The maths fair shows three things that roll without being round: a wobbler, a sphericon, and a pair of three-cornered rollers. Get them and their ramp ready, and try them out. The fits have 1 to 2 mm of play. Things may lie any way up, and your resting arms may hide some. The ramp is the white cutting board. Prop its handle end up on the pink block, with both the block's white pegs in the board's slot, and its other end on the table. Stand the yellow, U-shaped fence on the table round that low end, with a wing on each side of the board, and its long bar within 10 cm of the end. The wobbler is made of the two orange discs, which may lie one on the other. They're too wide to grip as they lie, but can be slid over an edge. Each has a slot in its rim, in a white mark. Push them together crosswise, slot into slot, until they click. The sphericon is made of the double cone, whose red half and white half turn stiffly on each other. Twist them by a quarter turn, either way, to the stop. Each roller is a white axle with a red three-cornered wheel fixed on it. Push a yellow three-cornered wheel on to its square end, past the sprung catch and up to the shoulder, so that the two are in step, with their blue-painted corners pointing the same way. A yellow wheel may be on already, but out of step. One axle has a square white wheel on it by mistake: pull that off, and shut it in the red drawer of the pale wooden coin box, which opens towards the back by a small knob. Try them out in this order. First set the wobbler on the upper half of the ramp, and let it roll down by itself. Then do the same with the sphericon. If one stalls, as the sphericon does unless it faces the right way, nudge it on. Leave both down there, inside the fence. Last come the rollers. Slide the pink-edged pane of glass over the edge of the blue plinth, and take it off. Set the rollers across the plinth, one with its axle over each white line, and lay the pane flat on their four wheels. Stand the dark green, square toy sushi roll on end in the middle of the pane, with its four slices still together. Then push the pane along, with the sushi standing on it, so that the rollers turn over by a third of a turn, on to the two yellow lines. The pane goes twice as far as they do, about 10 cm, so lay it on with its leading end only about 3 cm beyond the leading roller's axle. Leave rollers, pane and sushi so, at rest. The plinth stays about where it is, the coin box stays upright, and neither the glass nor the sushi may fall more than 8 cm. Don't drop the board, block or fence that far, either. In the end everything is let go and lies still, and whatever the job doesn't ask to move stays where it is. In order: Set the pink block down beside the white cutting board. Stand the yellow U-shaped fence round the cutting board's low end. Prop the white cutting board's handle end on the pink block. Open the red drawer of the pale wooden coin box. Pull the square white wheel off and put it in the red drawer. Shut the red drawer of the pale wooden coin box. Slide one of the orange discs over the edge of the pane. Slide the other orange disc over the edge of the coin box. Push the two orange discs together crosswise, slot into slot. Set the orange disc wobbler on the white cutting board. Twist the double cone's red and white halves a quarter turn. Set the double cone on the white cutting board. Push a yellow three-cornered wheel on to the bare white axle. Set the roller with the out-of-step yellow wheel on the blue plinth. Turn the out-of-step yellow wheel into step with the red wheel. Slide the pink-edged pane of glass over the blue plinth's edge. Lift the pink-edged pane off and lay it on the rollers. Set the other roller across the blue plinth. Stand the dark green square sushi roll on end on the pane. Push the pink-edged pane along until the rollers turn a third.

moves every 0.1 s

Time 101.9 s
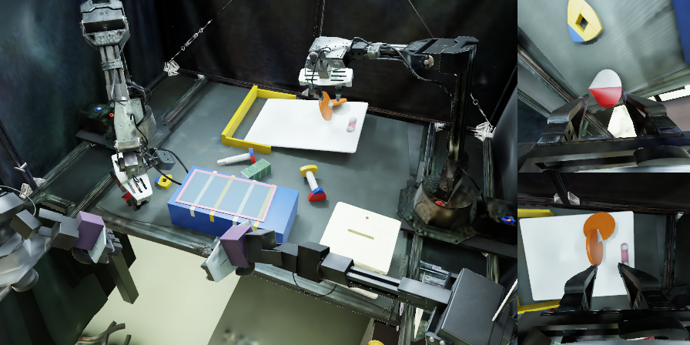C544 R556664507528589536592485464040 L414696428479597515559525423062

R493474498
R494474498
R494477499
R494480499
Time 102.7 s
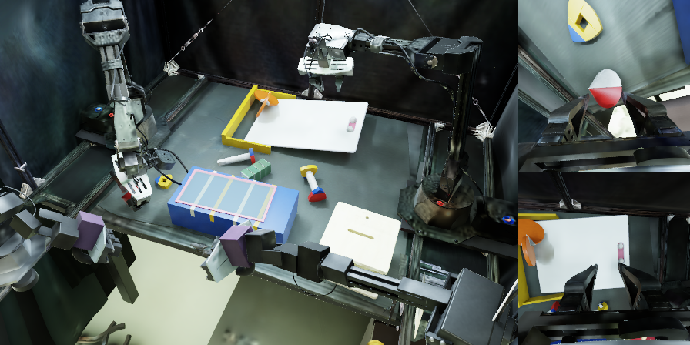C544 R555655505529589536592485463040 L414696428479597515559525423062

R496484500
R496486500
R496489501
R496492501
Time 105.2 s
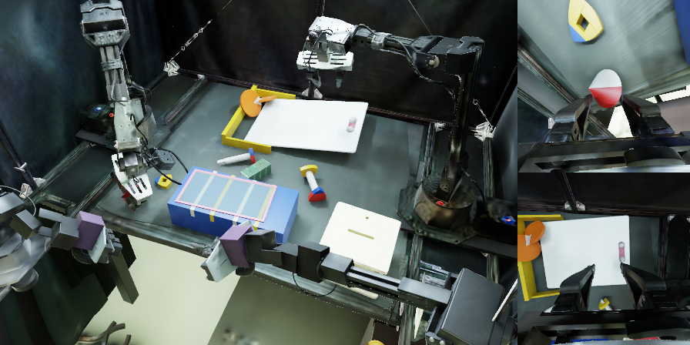C544 R553651505526589536592488464049 L413695428479596516559526423050

R475500476486505514513 L504477500501500498490
R465500466481507520500 L508465501501500497490
R457501458476509525500 L521455502503502492490
R454502455474510526500 L531451504505503488490
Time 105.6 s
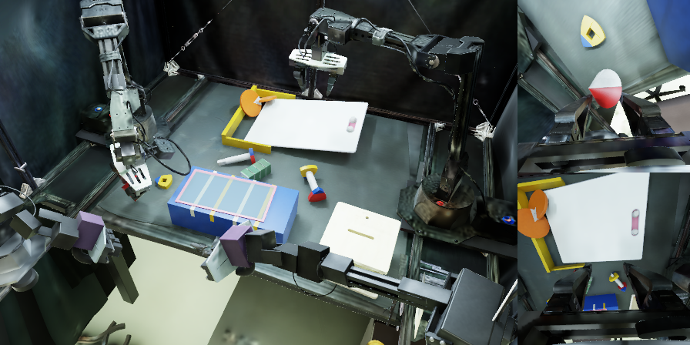C544 R540650492504599512590502457062 L417685429484596521558526423050

R453501455473511527500 L542451507508503483490
R453500455473511527500 L550453510510503481490
R452499455473511528500 L556456511511503479490
R453499454472511528500 L559459511512503478490
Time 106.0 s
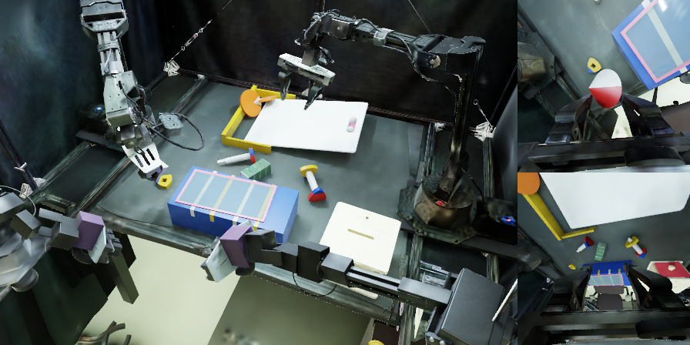C544 R526650478475596486583514446062 L430672432503595532559524423050

R454498453472511528500 L563464512513504476490
R454498453472511528500 L564467513514505476490
R455497454473511527500 L566471514515505475490
R456497455473510526500 L567474514515505474490
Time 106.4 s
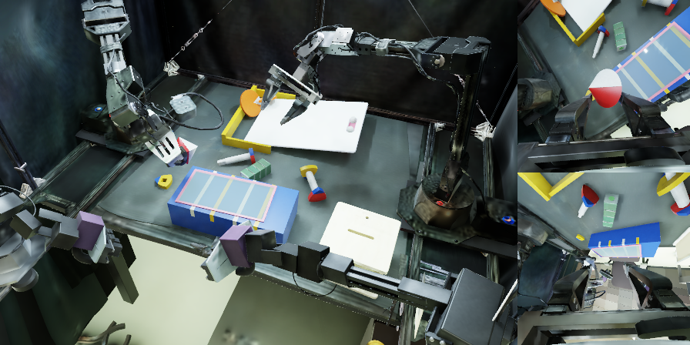C544 R508649460439570462568520429062 L454661436534581548560520423049

R466498465479508520500 L569480514516505474490
R476499474484506514500 L570484514516505473490
R488502487490504507500 L566491513515505475490
R496504494494502502500 L563497513514505476490
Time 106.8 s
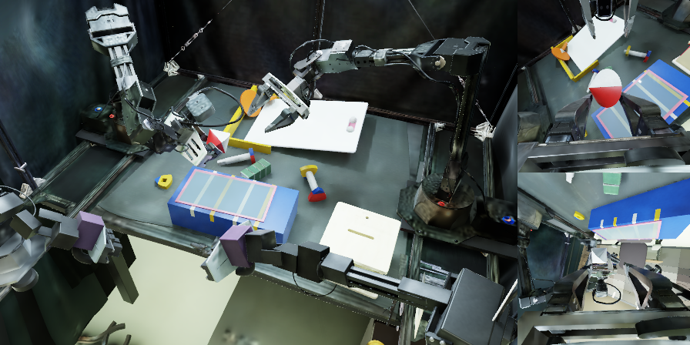C544 R500647452427552456560520423062 L476658440558558558561517422049

R499506498497501500500 L548500512511504481490
R500507498 L535502510509503486490
R501507498497501499500 L519500507505502492490
R501507498497500499500 L510497505502501496490
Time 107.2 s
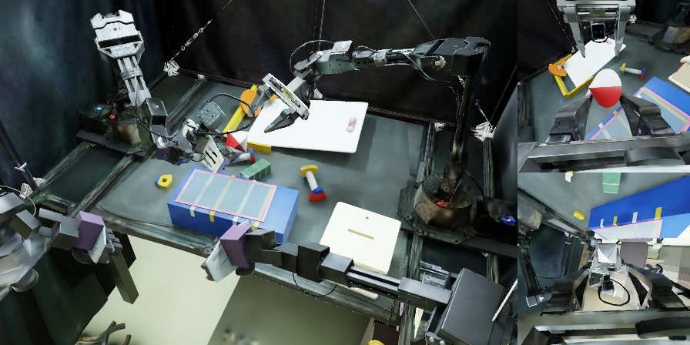C544 R500647452426551456560519422062 L487659442566544560560516422050

R500506498 L505496505
R500504499 L504496505
R500504500 L504496505
R501502500 L504496505
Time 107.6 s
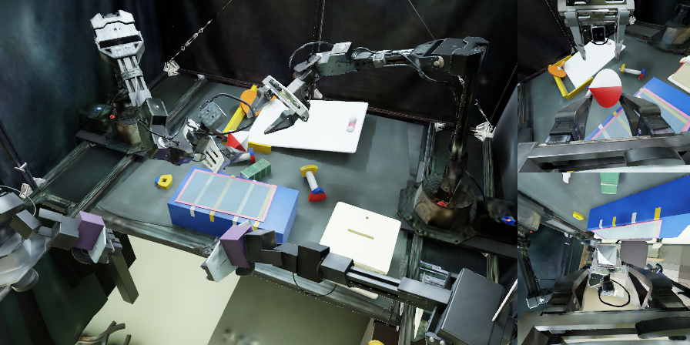C544 R500648452427551455560518422062 L487659443567544560560516422050

L503496504
L502497503
L501497502
L500497501
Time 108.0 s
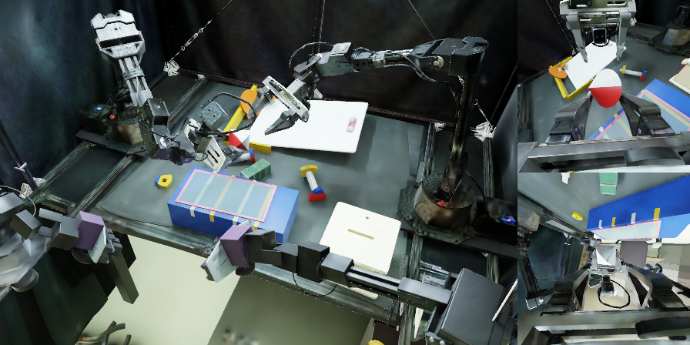C544 R500648452427551455560517422062 L488659444567543561560516422050

L500497500
L500498500
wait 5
R497500499
R494501496
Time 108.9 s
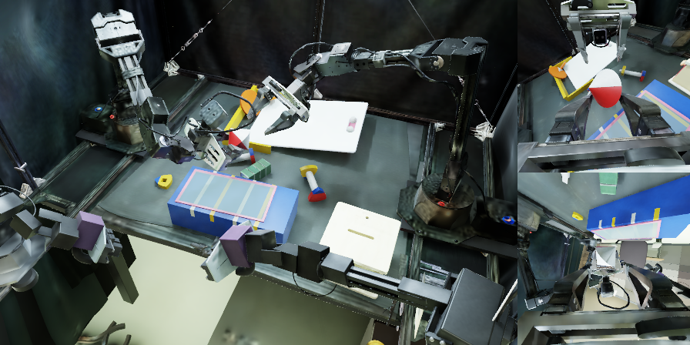C544 R500649452427551455560517422062 L488659444567543560561515422050

R489502492499500501500
R484502489
R487501492
R488501494
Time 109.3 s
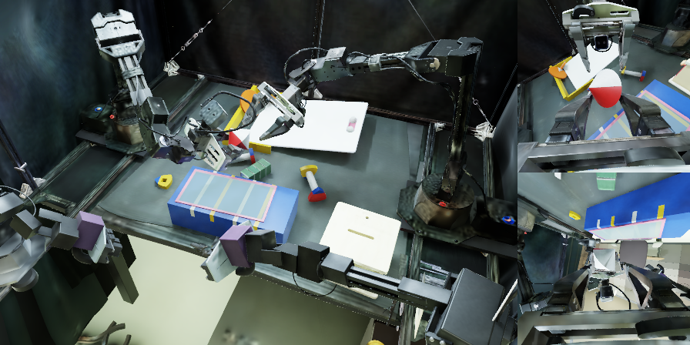C544 R496651448427551454560516422062 L488659444567543560561515422050

R488500496
R488500496
R491499497
R491498497
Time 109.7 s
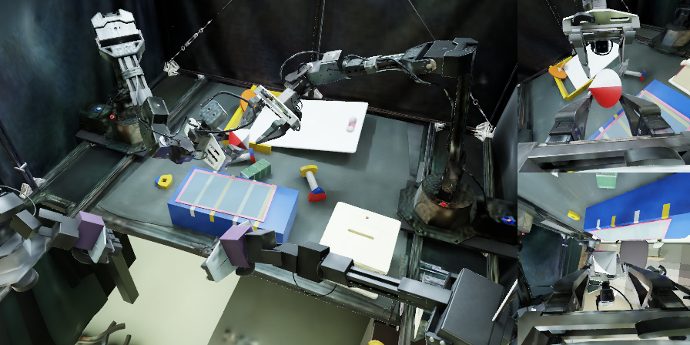C544 R494652447427551454560516422062 L488659444567543560561515422050

R491499498
R490498496
R492497497
R493497498
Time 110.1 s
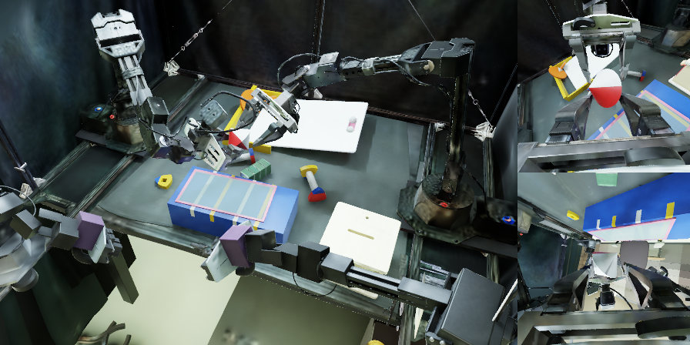C544 R492653446427551454560516422062 L488659444567543560561515422050

R493497499
R494497499
R495496499
R496495500
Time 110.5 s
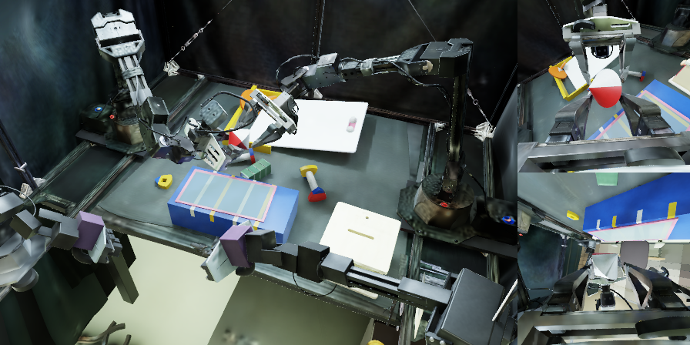C544 R491654446427551454560516422062 L488659444567543560561515422050

R497495500
R497496500
R498497500
R499498500
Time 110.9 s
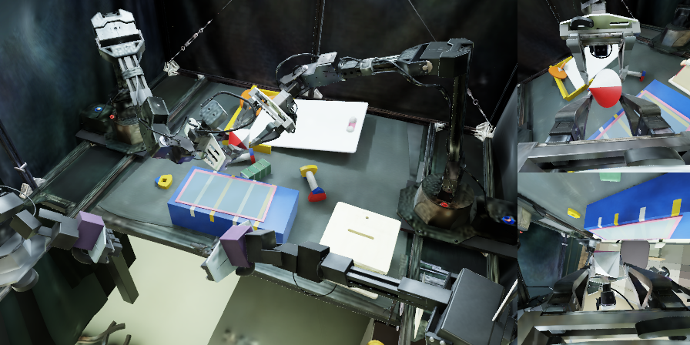C544 R491653446426550455560517422062 L488659444567543560561515422050

hold
hold
hold
R500500500500500501460
R500500500500500500460
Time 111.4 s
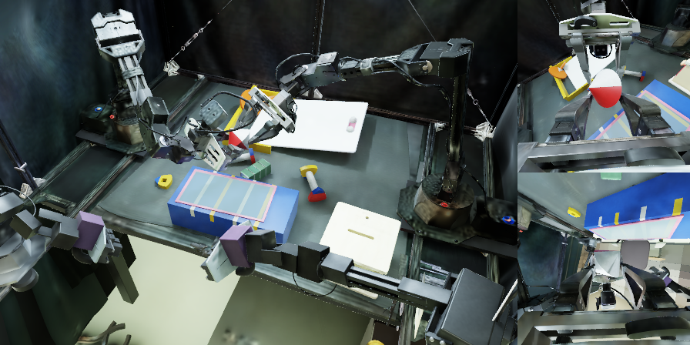C544 R490652446426550455560518422048 L488659444567543560561515422050

R501501500500500500460
R501501500500500500460
R501501500500500500460
R501501500500500500460
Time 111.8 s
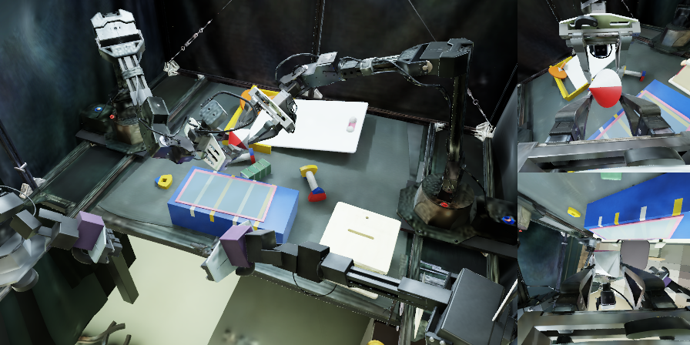C544 R490652445426550454560518422048 L488659444567543560561515422050

hold
hold
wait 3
R500501500503498502490
R500501500508495504490
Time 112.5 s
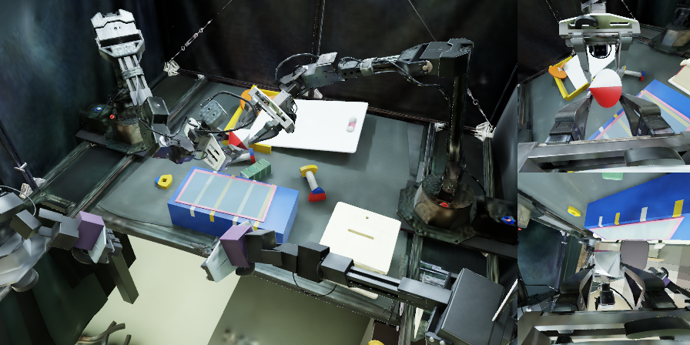C544 R490652445426550454561521424048 L488659444567543560560515422050

R500501501516490509490
R500501501523486513490
R500500501528483516490
R500500501530482517490
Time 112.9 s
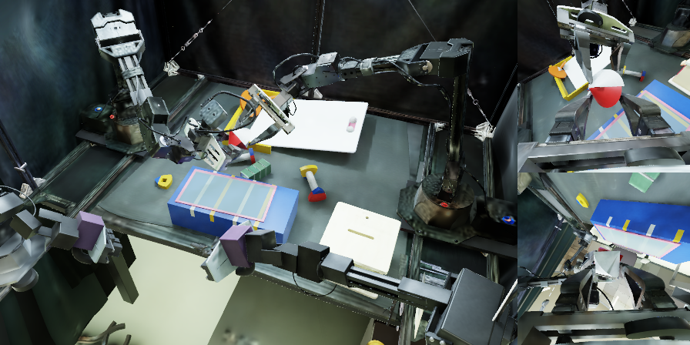C544 R490652446426549455567551446048 L488659444567543560561515422050

R500500501531481518490
R499500501531481518490
R499500501531481518490
R500500500531481517490
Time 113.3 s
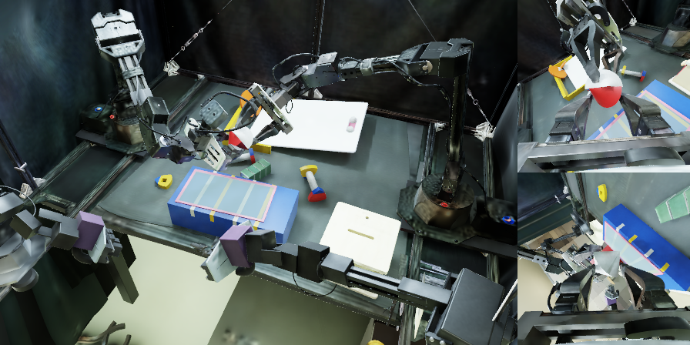C544 R490652446425548455559580488048 L488659444567543561561515422050

R500500500531481517490
R499499500531481518490
R499498501530481517490
R499500501529482516490
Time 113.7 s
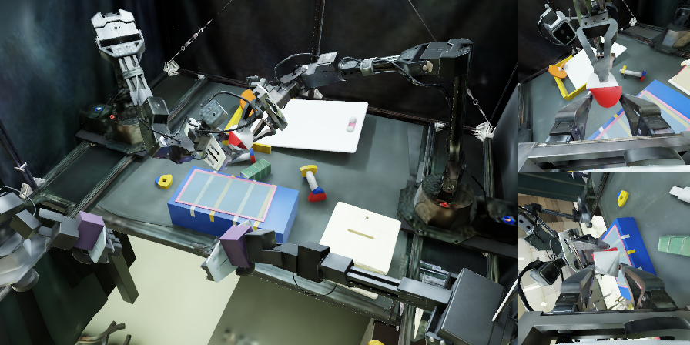C544 R490652445425548455537588531048 L488659444567543561561515422049

R499498501523487513490
R499498501517490509490
R499499500509495505490
R499499500506497503490
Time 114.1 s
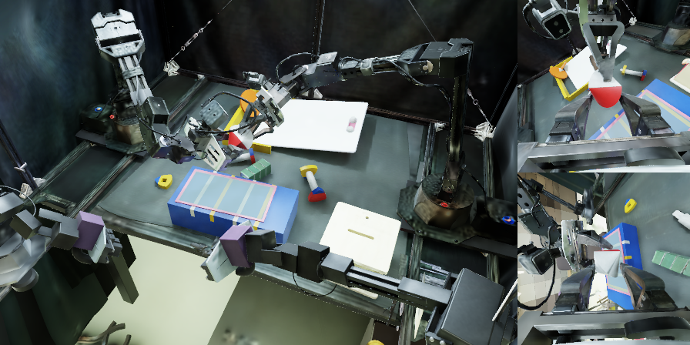C544 R490652446425548455526585547048 L488659444567543561560517422049

R500499500504498502490
R500499500504498501490
R500499499504498501490
R499499499504498502490
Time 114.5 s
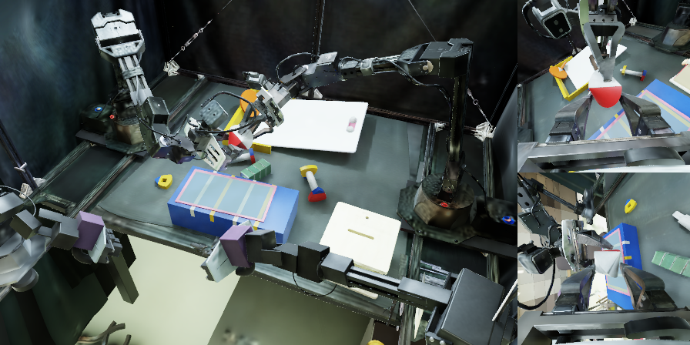C544 R490652446425548455525584547047 L488659444567543561561516422049

R500499500503498501490
R500499499503499501490
hold
hold
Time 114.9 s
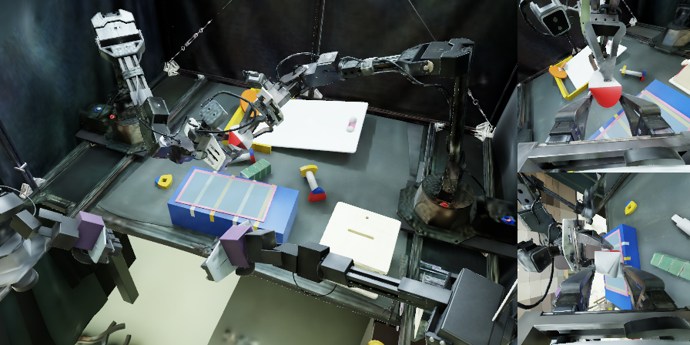C544 R490652446425548455524583550047 L488659444567543561561516422049

hold
hold
hold
L500499500500500499514
L500499500500500499514
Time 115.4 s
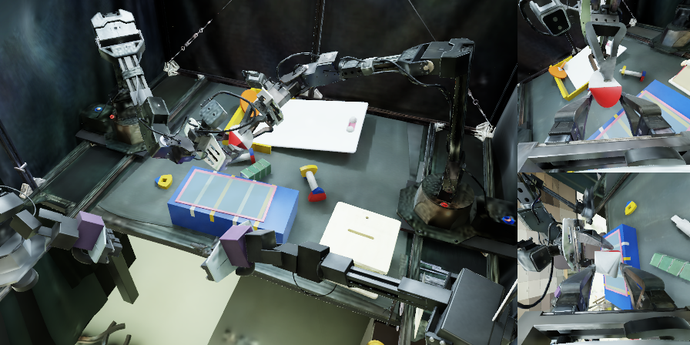C544 R490652445425549456523582552047 L488658444568542560561514422056

L500500500501500500511
R500499501497501499490 L497503500
R500498502497501499490 L497503501
R500499502 L497503500
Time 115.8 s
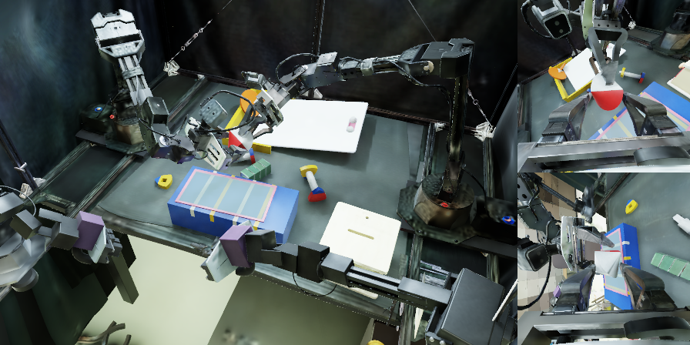C544 R490652445425549455523583552047 L489658444568542561561514422062

R500499503 L498503500
R503501506 L494499496
R506503509 L491496492
R515508516504497497490 L488494489
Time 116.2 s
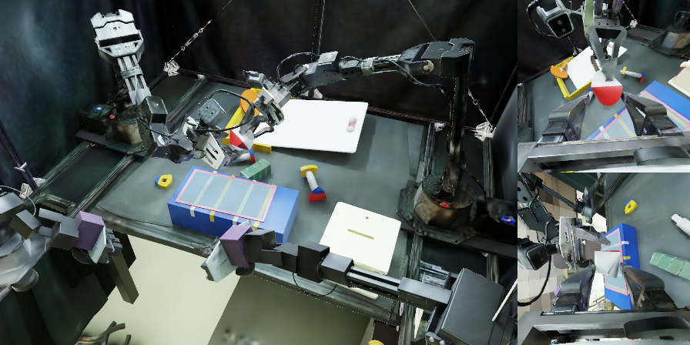C544 R491652446426549455523583551047 L487657443567542561562515423062

R523512521508494494490 L487494487
R529513525514488488490 L483495493496499503500
R530512529519483484490 L480496498492498507500
R532512529523481481490 L466497505483495513500
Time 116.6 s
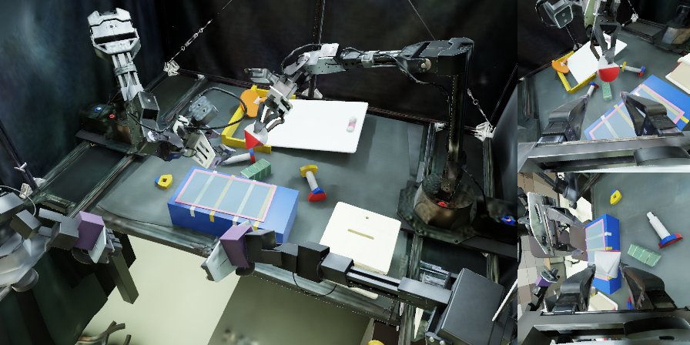C544 R501656454441567454525569568047 L480655441563550559562513423062

R532512530524480480490 L454500510477493518500
R532511531524480480490 L444512512473492522500
R532511532524480479490 L439523513471491524500
R533511532525480479490 L439535513471491524500
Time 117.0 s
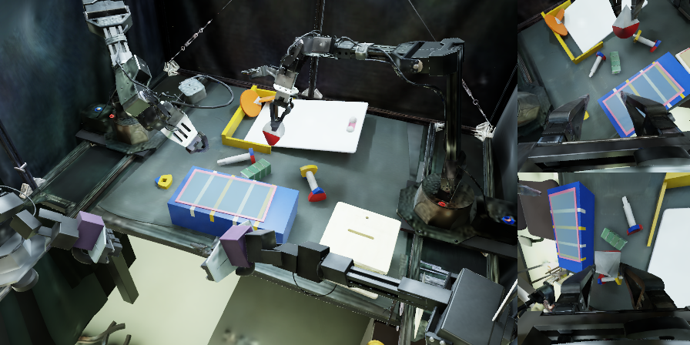C544 R513660465471589466519540590047 L461659444542581542567504426062

R532510530525479479490 L441542513472490523500
R530509529525478480490 L446550514474490522500
R530509529525479480490 L450554513476490522500
R531509531525479479490 L455557512479491520500
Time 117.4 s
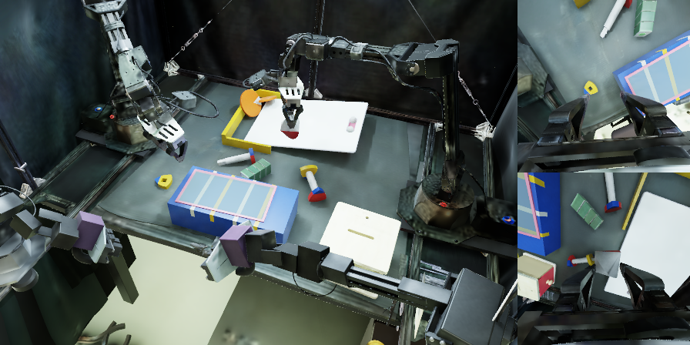C544 R524663475499600491500509600047 L442674447516598515573498432062

R531508531525479479490 L459557511482491518500
R532509530525479478490 L470547509487493513500
R532510529525479478490 L478537507491495509500
R532507529525479479490 L488522505496497505500
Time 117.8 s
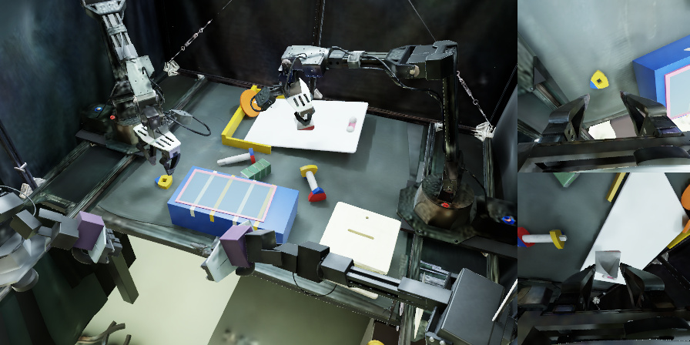C544 R535668485523595522473484595047 L433687448503600498577497437062

R532504530525479480490 L494512505499498503500
R531502529524479481490 L497507505501498502500
R529500528524480482490 L498507505502498502500
R522499521519484486490 L498507505502498502500
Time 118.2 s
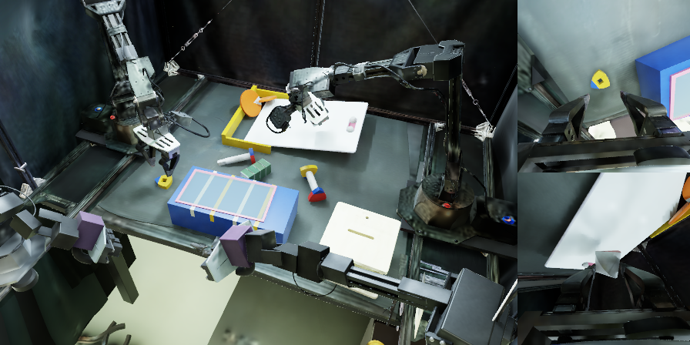C544 R545671494534578552447470579047 L433688449502600497578497437062

R514498515514488490490 L498507504502498502500
R507496509508493495490 L498506503
R503496504505497498490 L499504502
R501495502503499500490 L499502501
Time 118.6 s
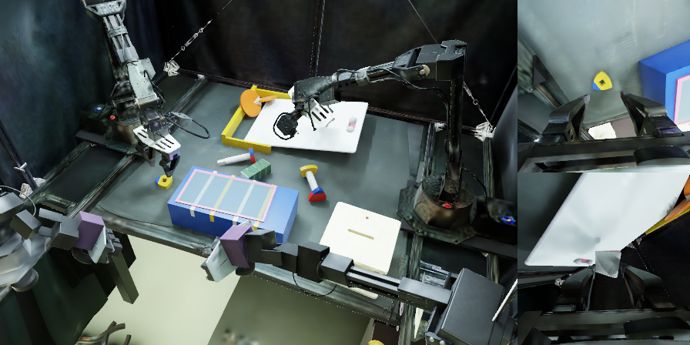C544 R548671497534572561439467573047 L432689449501600499578499438062

R501495501
R500495500
R500496500
R500497500
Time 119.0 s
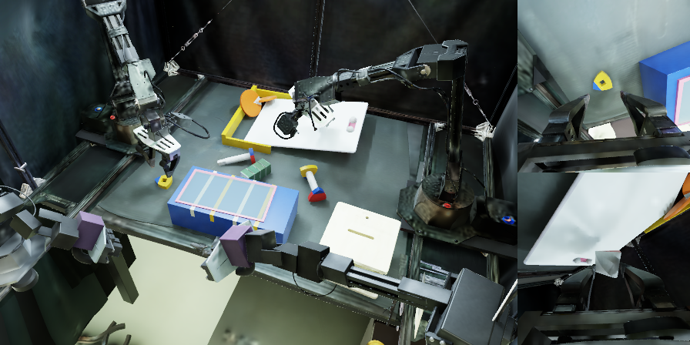C544 R548670497534571562439467572047 L432689449500600499579499438062

hold
hold
hold
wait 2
R500505500 L499504501
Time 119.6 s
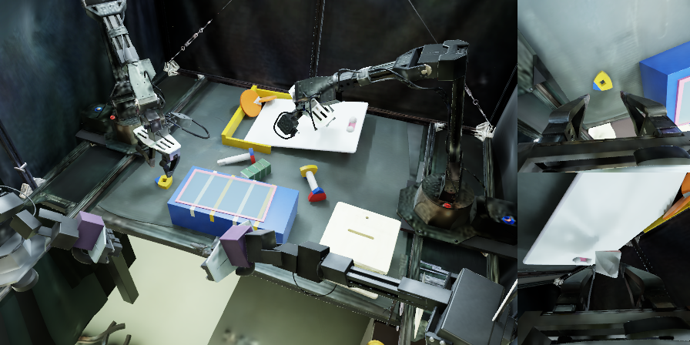C544 R548670497534571562439466572047 L432689449500600499579499438062

R501509500 L499509501500499500500
R501518501 L499516500500498500500
R502526502 L498521500
R502529502 L499520500
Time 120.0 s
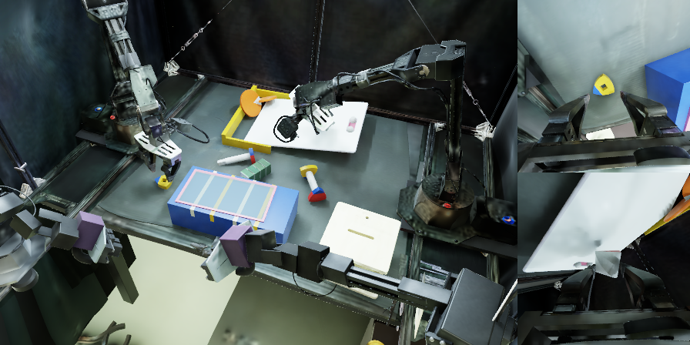C544 R548674497532571563439464571047 L432695450500600499580499440062

R503527502 L499518500
R503520502 L499515500
R502515502 L499513499
R503510501 L499509499
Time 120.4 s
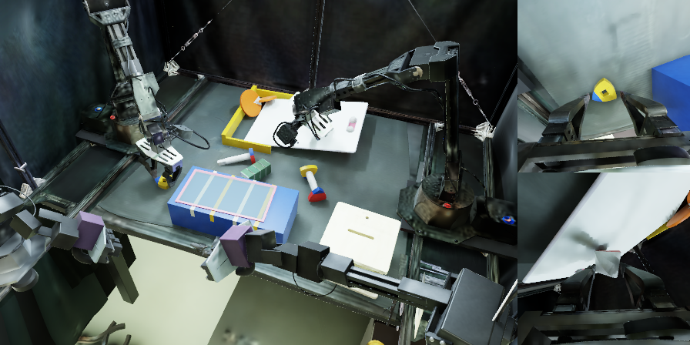C544 R547679497532571563439464571047 L432700450500600499580499440062

R503508501 L499507500
R503507501499501499517 L499504500
R503507501499501498517
R503507501499501498514
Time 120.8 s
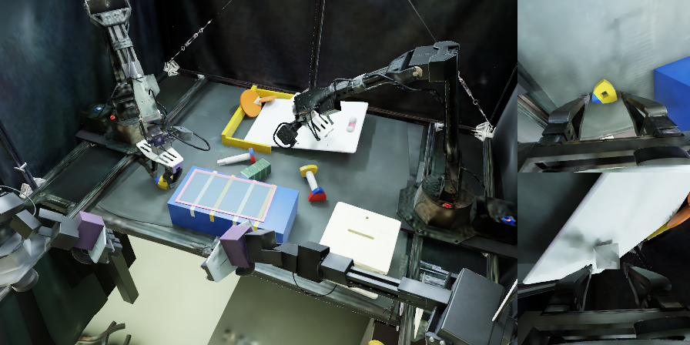C544 R548679497532571563439464571061 L432701450500600499580499440062

R503507501
R503505501
R502503501
R501501501
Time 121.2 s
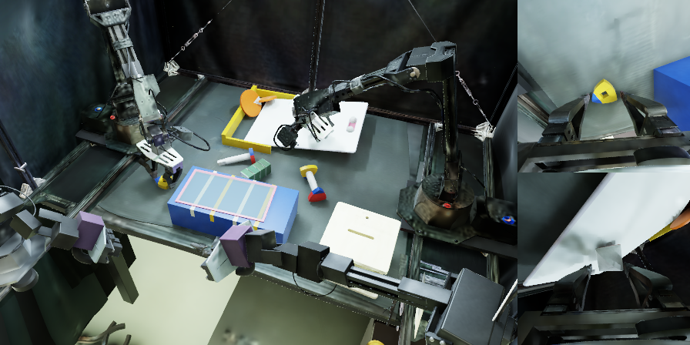C544 R548681497533571562439466571062 L432701450500600499580499440062

R499496498
R496492494
R492481488
R488472484
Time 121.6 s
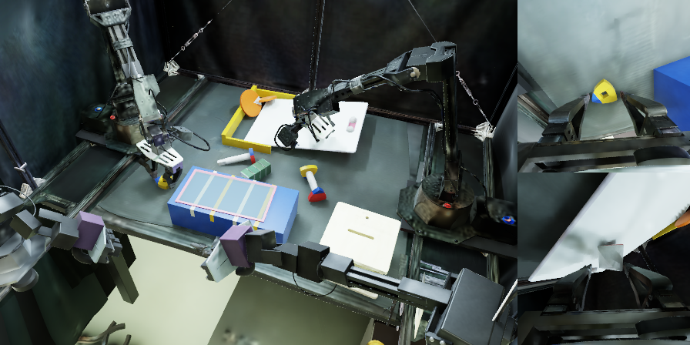C544 R549679496536570561440468573062 L432701450500600499580499440062

R486473486501498502500
R487473489501498503500
R491474493501498503500
R492474494501499503500
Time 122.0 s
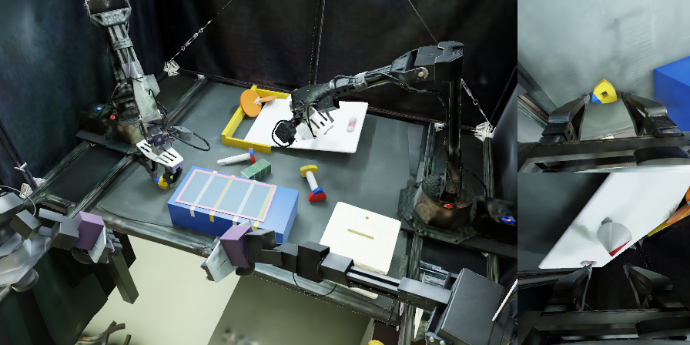C544 R547672492536571561440467573062 L432701450500600499580499440062

R492477494
R491480495
R492483496
R493483497
